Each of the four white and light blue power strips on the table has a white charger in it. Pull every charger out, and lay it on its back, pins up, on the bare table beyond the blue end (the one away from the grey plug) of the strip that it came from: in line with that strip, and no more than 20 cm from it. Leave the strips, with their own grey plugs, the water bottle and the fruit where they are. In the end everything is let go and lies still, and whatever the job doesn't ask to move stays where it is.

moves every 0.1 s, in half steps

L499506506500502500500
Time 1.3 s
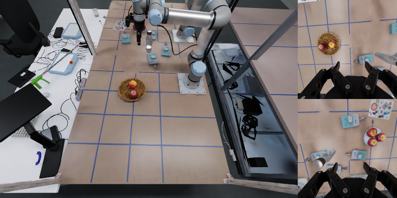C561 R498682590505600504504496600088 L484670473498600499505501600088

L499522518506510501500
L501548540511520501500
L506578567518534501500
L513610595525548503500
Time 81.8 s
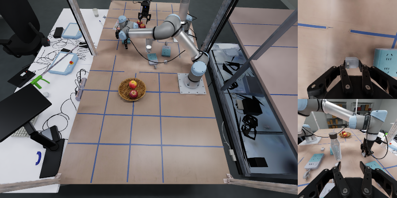C561 R488706601483550415402500519068 L441752559500600500487500599046

R507500505 L502512499
R507500505 L502510499
R507500505 L500510500
R507500505 L500510500
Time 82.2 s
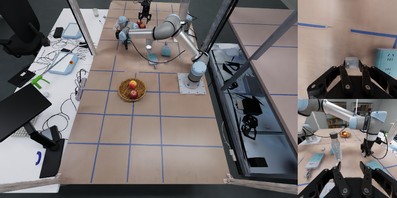C561 R489707601483550415402500519068 L441753559500600500487500599046

R505500503 L500512500
R505500503 L500510500
R504498502 L500508500
L500506500
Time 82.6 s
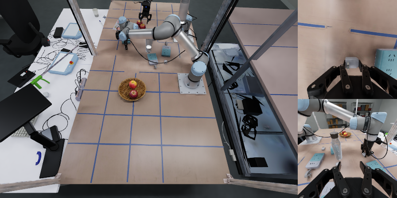C561 R490707602483550415402500519068 L441754559500600500487500599046

L502504499
L502504499
hold
hold
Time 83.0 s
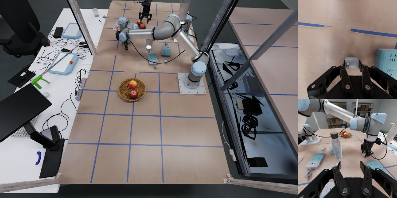C561 R490706602483550415402500519068 L441755559500600500487500599046

hold
hold
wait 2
L498498501500500500522
L498498501500500500522
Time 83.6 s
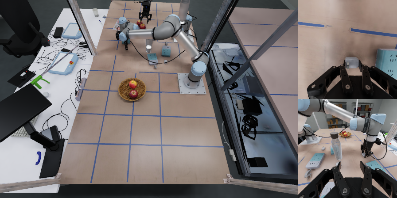C561 R490706602483550415402500519068 L441755559500600500487500599046

L498476501500500500522
L498456501500500500522
L505424503500500500517
L510394510
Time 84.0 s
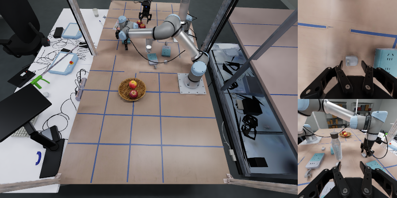C561 R490706602483550415402500519068 L441753559501600500487501599068

L518392516
L527398524
L524426520
L517450515
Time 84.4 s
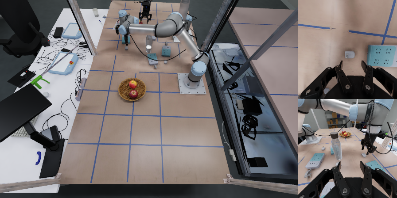C561 R490706602483550415402500519068 L443741560500600500487500599068

L510470510
L507484505
L503490503
L503492503
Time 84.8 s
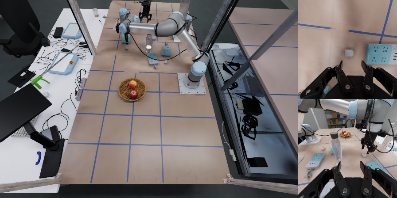C561 R490706602483550415402500519068 L444737561500600500487500599068

L501494502
hold
hold
hold
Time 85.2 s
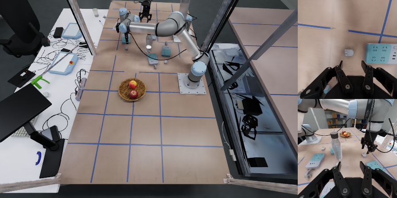C561 R490706602483550415402500519068 L445737562500600500487500599068

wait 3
R512526524
R547584580503502497500
R603652640
R597640627
R642670645
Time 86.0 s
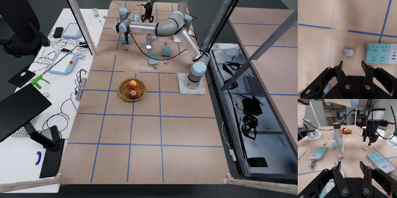C561 R498720615483551416402501520068 L445737562500600500487500599068

R664664627498498501500
R638628594
R622602569494498502500
R580564538
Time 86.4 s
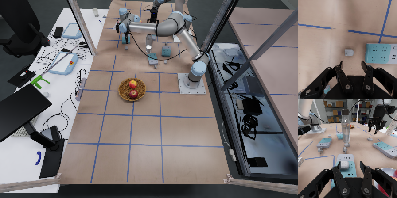C561 R513735627484551416402501519068 L445737562500600500487500599068

R550538521
R527520511
R514510504
R507504502
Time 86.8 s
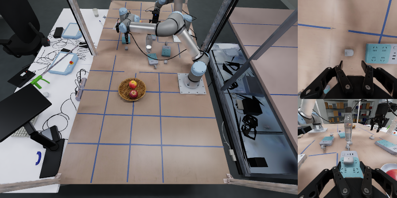C561 R519740629484549415402500519068 L444737562500600500487500599068

hold
hold
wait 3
L526502533500504500500
L598504611500514500500
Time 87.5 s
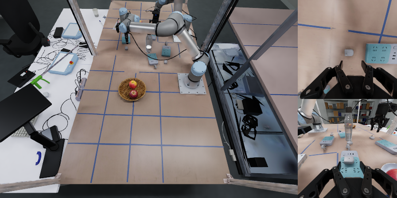C561 R520740629483549414402500519068 L445737563500600500487500599068

L702508712500528500500
L689508697500526500500
L653504654500520500500
L720502690500528500500
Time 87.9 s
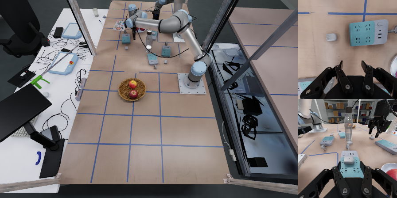C561 R520740629483549414402500519068 L465738584500600500497500600068

L674498645500522500500
L762500695500532500500
L711498651500526500500
L755500660500530500500
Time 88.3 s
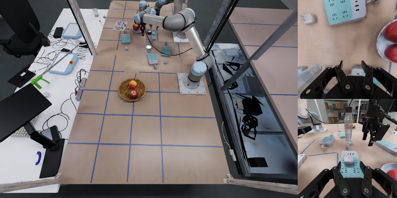C561 R520740629483549414402500519068 L491739605500600499509501600068

L693498615500522500500
L676498597501520502500
L620496563501514502500
L577496538501508502500
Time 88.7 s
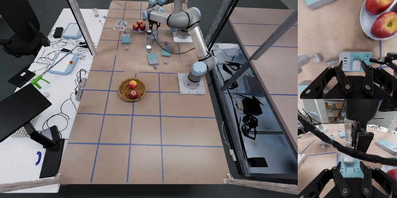C561 R520740629483549415402500519068 L512739617500600499517501598068

L543494522
L522494511
L512494506
L505494503
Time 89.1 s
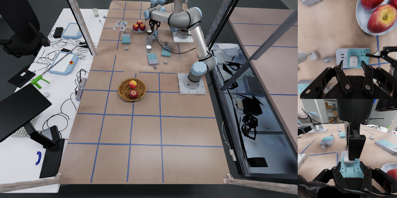C561 R520740629483549415402500519068 L516739619500600500519500598068

L504494502
L500496500
hold
hold
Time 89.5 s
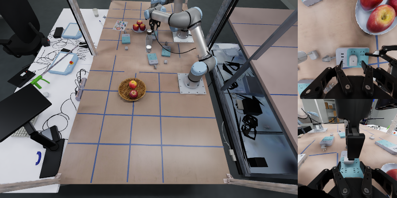C561 R520740629483549415402500519068 L517739619500600500519500598068

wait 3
R501500507 L507502505
R500502513 L513506510
R500502513 L514506512
R499508508 L514512512
R500512503 L510520510
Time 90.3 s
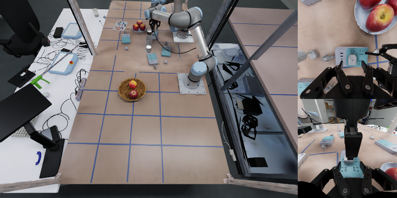C561 R520740631483549415402500519068 L518739620500600500518500598068

R499514498 L508524507
R499518496 L505528503
R498518491 L504530502
R498518488 L504530502
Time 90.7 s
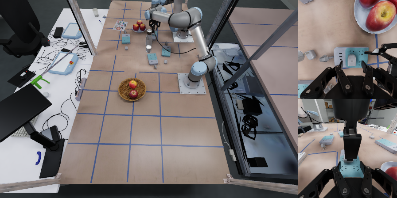C561 R520742631483549415402500519068 L518741621499600500518500598068

R497516487 L504528502
R497514487 L503526500
R497514487 L503524500
R498512488 L503522500
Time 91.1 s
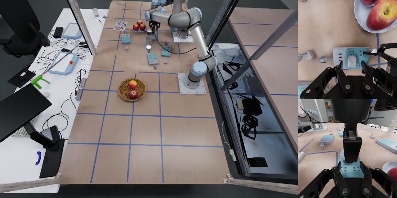C561 R519744629483549415402500519068 L518743621499600500518500598068

R497512490 L503522500
R498512491 L503520500
R498510491 L503520500
R499508493 L503518500
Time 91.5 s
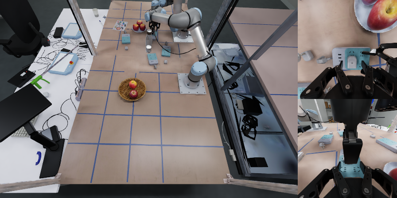C561 R519745628483549415402500519068 L518745621499600500518500598068

R499508493 L503516500
R499508493 L503516500
R499508493 L504516499
R499508493 L504514499
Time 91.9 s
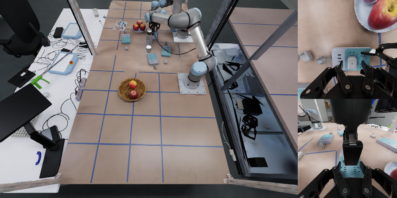C561 R519746628483549415402500519068 L518746621500600500518500598068

R499508493 L503514500
R499508493 L503512500
R499508493 L503512500
R499508493 L503512500
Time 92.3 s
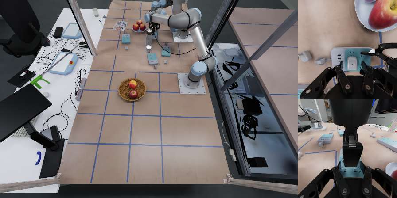C561 R519747627483549415402500519068 L518747621500600500518500598068

R499508493 L503512500
R499506493 L503512500
R498506494 L503508500
R499504496 L502506499
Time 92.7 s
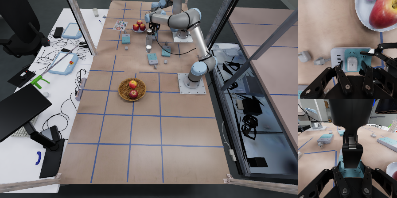C561 R519747626483549415402500519068 L518748621500600500518500598068

R499502496 L502504499
L502504499
hold
hold
hold
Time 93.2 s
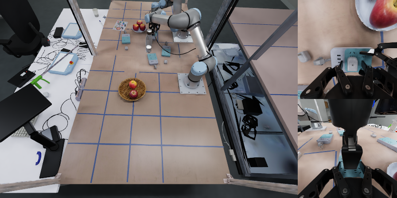C561 R519747626483549415402500519068 L519749621500600500519500598068

hold
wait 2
L501500502500500500460
L500500503500500500460
L500500503500500500460
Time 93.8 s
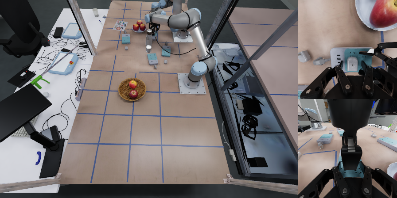C561 R519747626483549415402500519068 L519749621500600500519500598060

hold
L498498501500500500460
L500498500500500500460
L500494500500500500464
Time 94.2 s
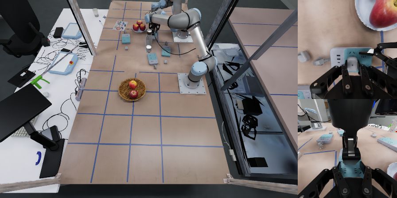C561 R519747626483549415402500519068 L519749621500600500519500598036

L500490500500500500464
L500480500500500500464
L500470500
L500458500
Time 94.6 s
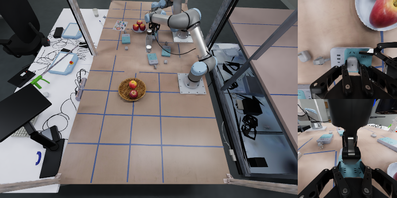C561 R519747626483549414402500519068 L519748621500600499519501598036

L498450501
L498450501
R500480513498502501500 L498442510509500495490
R499458524494502499500 L497444515517502489490
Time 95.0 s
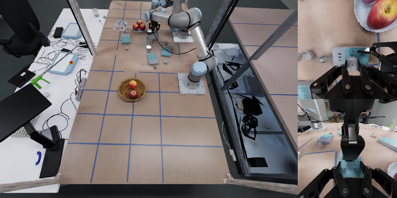C561 R519747626483549414402500519068 L519743621501600500519500598036

R500440538480508501500 L495442522529502479490
R502426547467514501500 L493438526538502474490
R503420552457520501500 L492436532545502469490
R503418552449522500500 L492438532548504467490
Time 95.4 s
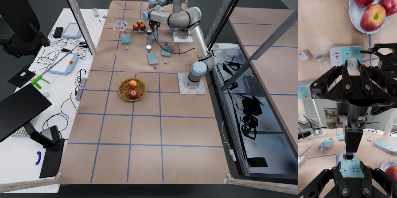C561 R519740630480541411403502523068 L518737624509599511519487597036

R502418550444524501500 L490436536549504465490
R500418548442526501500 L490434539550504467490
R499418547439526501500 L489432540550504467490
R499420547439526501500 L490430542550502467490
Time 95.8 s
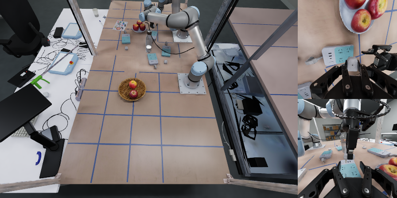C561 R519729637470517406406509532068 L517730629525591533516463591036

R498422545439526501500 L488428543550502467490
R498426545439526501500 L488426543549502465490
R495432542439528501500 L490426544549502465490
R494438541439528501500 L490430544549504465490
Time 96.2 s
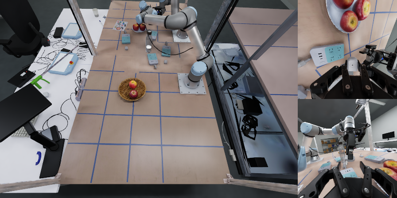C561 R519721641461496408409517538068 L516722634536580548511445583036

R489442532439528501500 L490432544551504464490
R486444524439526501500 L490432544551504464490
R477438513442526501500 L490432544551504464490
R471430505443524500500 L489430547551502464490
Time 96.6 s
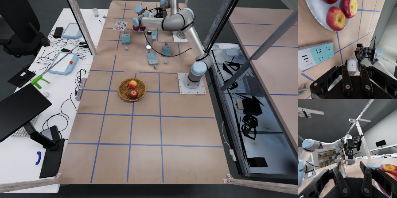C561 R518713644450470418414528542068 L516713640549559564501426568036

R467424504456518500500 L491430546541502472490
R464420500469514499500 L491432546532502479490
R470428504482508499500 L493440539521500488490
R475436507492504499500 L495448535512500493490
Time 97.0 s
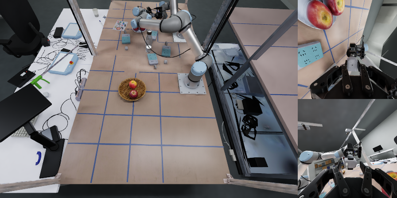C561 R514704645445458427417535543068 L514705646555544571494418556036

R485454507 L499464524505500496490
R491470505 L500476516
R494482502 L502486509
R497490500 L501492504
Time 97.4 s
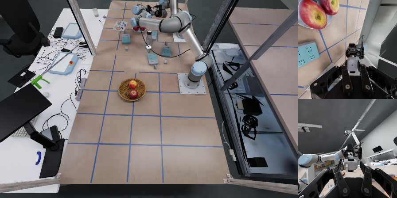C561 R512700646445458428417535543068 L514702648555543572493417555036

R497496500
hold
hold
hold
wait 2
